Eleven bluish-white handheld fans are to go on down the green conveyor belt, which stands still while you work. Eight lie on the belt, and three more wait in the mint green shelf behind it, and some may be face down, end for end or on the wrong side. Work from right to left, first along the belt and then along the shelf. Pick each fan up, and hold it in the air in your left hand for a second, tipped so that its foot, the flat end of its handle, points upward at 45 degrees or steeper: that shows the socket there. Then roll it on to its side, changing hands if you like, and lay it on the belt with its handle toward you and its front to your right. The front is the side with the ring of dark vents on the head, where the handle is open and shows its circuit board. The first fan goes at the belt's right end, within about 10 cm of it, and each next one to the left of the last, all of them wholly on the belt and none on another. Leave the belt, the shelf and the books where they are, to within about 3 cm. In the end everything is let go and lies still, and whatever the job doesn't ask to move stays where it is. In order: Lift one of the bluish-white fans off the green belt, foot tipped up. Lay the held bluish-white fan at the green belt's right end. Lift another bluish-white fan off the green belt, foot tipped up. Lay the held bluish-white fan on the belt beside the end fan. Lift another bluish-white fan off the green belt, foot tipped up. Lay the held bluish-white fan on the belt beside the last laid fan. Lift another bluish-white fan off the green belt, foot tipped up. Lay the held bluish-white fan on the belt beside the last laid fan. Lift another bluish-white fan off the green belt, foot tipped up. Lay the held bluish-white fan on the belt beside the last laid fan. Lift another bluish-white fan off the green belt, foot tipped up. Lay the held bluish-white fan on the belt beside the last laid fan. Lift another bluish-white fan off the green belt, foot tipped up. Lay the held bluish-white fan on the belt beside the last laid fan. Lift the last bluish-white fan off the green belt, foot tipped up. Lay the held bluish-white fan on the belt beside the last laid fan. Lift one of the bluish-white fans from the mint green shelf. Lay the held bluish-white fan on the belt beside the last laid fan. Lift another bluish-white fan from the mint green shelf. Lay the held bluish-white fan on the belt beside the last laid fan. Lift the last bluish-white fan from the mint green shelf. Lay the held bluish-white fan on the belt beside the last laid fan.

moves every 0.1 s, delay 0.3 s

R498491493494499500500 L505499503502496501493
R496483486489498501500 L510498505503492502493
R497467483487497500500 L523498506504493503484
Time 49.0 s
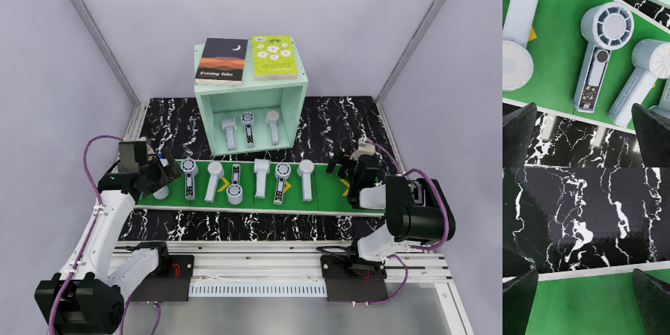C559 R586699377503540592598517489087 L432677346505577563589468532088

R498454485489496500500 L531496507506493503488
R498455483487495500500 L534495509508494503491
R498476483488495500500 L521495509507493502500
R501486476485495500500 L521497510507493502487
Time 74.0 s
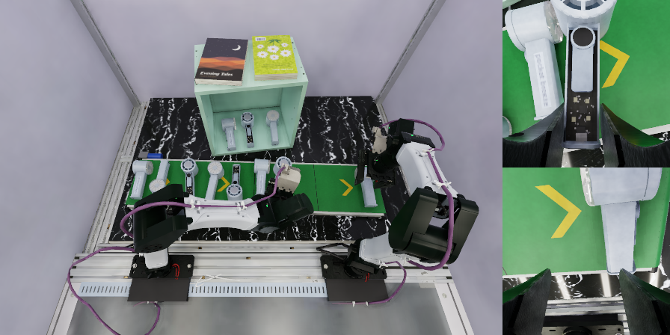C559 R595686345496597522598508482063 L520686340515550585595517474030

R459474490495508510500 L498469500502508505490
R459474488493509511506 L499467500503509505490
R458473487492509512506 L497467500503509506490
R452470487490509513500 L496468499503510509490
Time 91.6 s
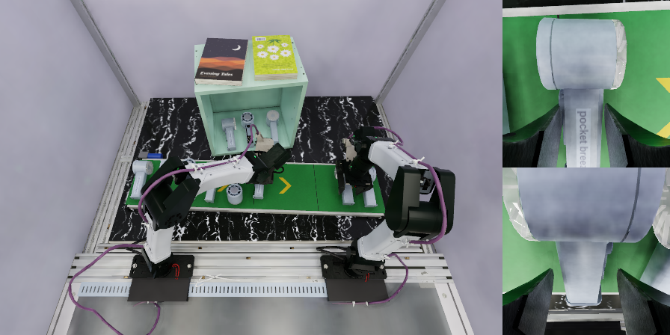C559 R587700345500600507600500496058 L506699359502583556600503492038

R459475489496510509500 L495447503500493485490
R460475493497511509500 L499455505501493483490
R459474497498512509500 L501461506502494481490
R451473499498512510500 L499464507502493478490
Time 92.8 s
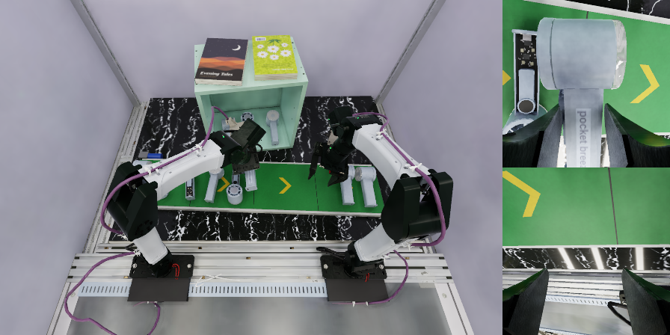C559 R554681347479598505594521474067 L496681359516586548596476511038

R458479504496508510500 L496472504501493481490
R458479504496508511500 L496471505502493481490
R456478506496509511500 L498471505502494480490
R450476507496509513500 L495472504501493478490
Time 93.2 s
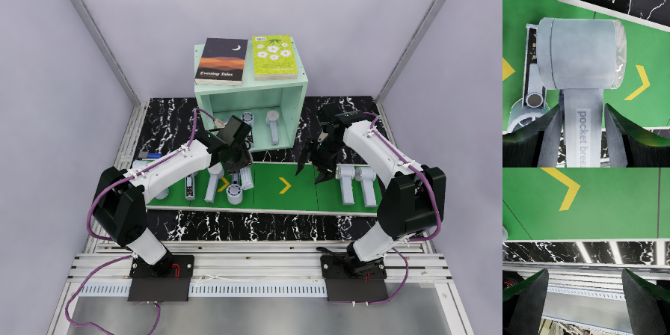C559 R543678348472596504590528467067 L492679358522586546592466520038

R457478506497508511500 L497472504502494481490
R456477507497508512500 L497470505502494481490
R455476508496509513500 L499470505502494480490
R448474510496509514500 L496470504501493478490
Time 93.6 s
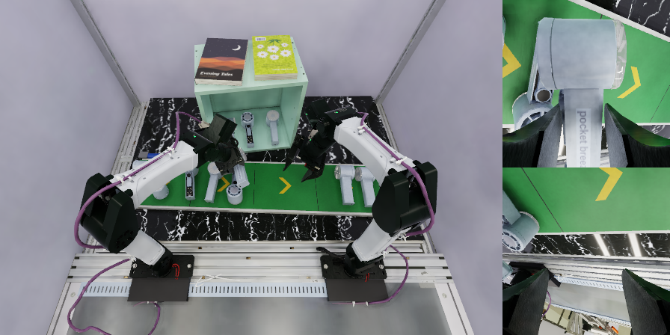C559 R532674350464593502585534461067 L487678359528585545585457530038

R457477508497507512500 L497472504502494482490
R456476507497507512500 L497471504502494481490
R455475508496507513500 L498470504502494479490
R452473509496507513500 L496471503501494478490
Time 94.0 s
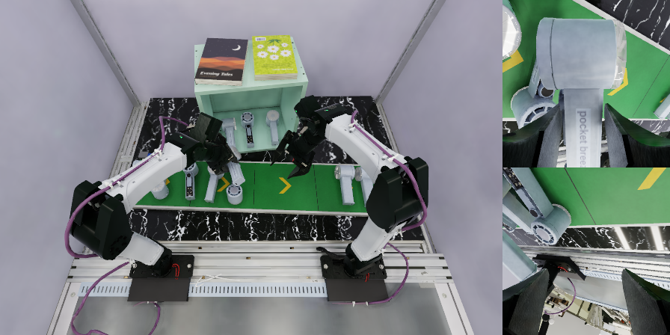C559 R521671352456590502579540454067 L482676359534583545576448539038

R448472509496507515500 L491470504501491476490
R447471509495508515500 L491467504501491475490
R456474507496507513500 L496468503502493477490
R455472509496507513500 L494467503501493476490
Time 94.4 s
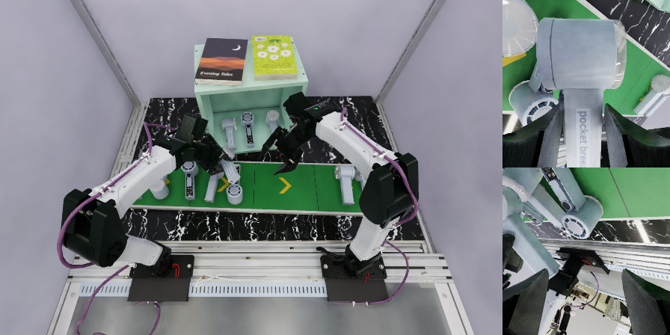C559 R511668354448586501573544447067 L478674359539580544565441548038

R454472508496507514500 L493466504501492474490
R451471509496507514500 L489467503500490471490
R450471508496507515500 L487466503500489471490
R453471508496506514500 L489464502500489470490
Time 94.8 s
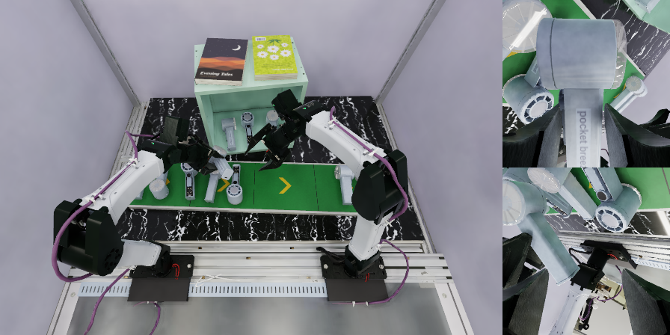C559 R499664356441581501565548441067 L472672359546576546549435558038

R457470509496506514500 L490463502500490470490
R460471509497506513500 L490463502501490470490
R462472507497505512500 L490465502501491472490
R465473505498504512500 L492466501501492473490
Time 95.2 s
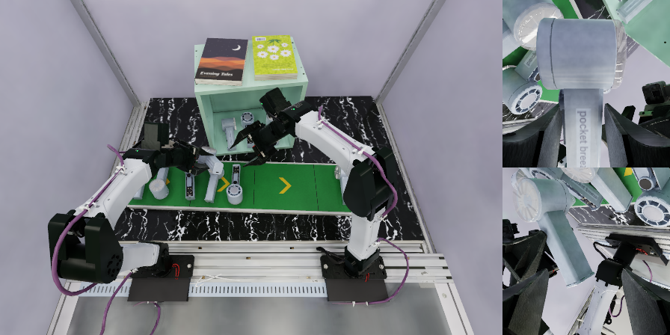C559 R488661359434575502556551435067 L464670360553568550523432569038

R466473504498504511500 L493466501502493475490
R469474504498503511500 L494467501503494476490
R470474504498503510500 L494467500503494478490
R471475504499503510500 L495468500503495479490
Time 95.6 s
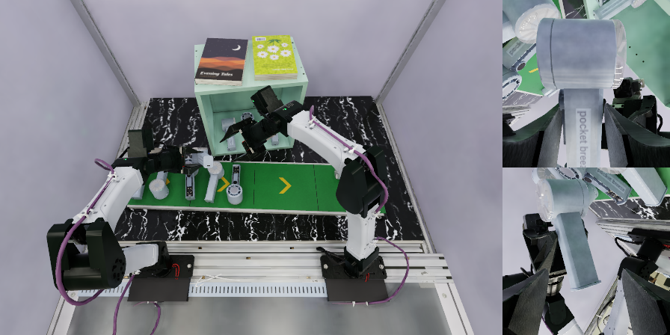C559 R479658362429570503548552430067 L458668360559560555497434575038

R473476502499503509500 L495469500504495481490
R475477500500502508500 L496470499504496482490
R476478500500501508500 L497472499504497483490
R477480499501501507500 L497475498504498486490
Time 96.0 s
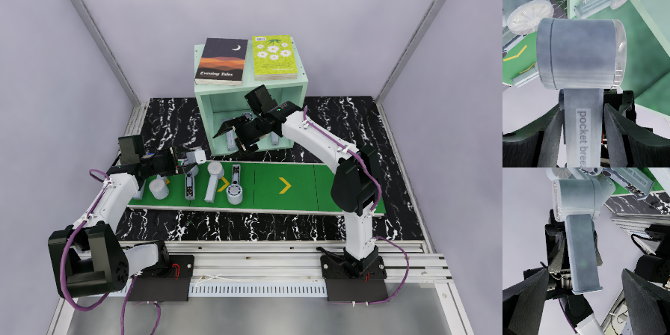C559 R473657364425566504543553427067 L454666361561553559478440577038

R479482497501501506500 L498478497505499489490
R482483496501500505500 L500480497506501492490
R483482495502500504500 L503479497507502494490
R483483496503500504500 L505478498507504495490
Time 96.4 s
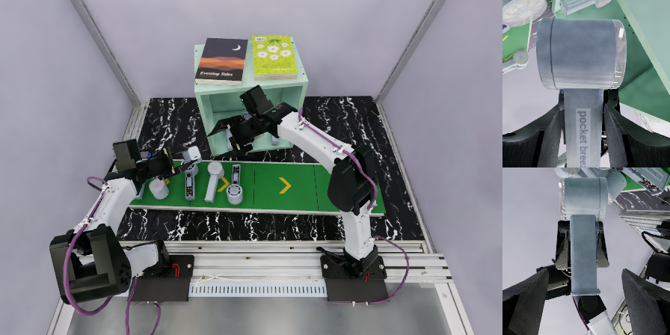C559 R469656364423564505540553425067 L450664361561548563464446576038

R486484496503500503500 L505478498508504496490
R485485495503499503500 L505478498508504496490
R485485494503499503500 L505479498508504496490
R487485495502499503500 L505480498507504496490
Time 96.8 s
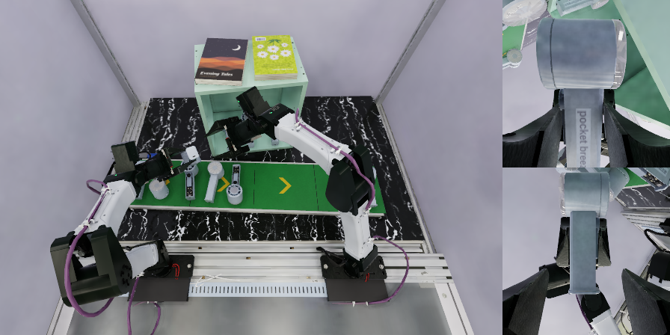C559 R467655363423564504539553425067 L449665361561548564461448576038

R489486496502499503500 L504486498505503497490
R490485497502500503500 L503492499503502498490
R491486498502500503500 L501496500
R492486498502500503500
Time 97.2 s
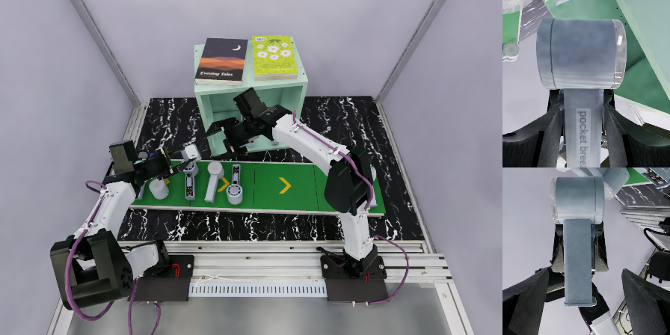C559 R465655362423564504540553425067 L450661361563543565461445574038

R492485498502500503500
R493487498502500503500
R495491499
R497496500
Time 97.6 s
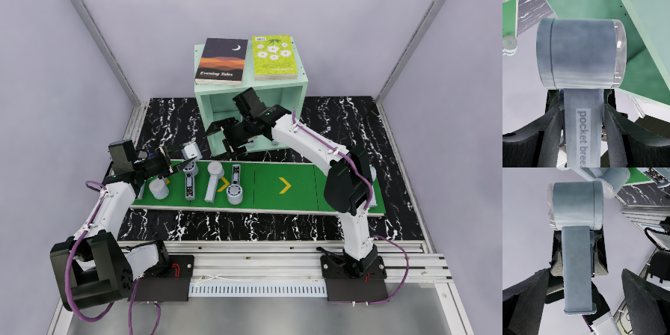C559 R464654362422563504540553425067 L451659360565540564462444574038

R499497501
R500498501
R500498501
hold
